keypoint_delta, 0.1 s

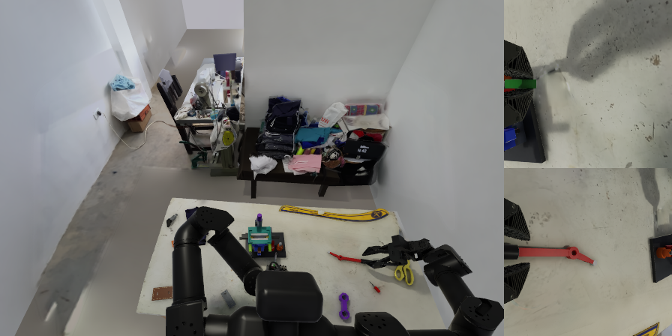R 525 1132 400, -67 73 11, 16 0 99, 28. L 109 1117 347, 2 89 46, -98 -8 20, 11. Camera 1182, 1 77 63, 100 -1 0

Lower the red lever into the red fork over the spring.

R501500501500500496501500505 L500513502505499499484495511
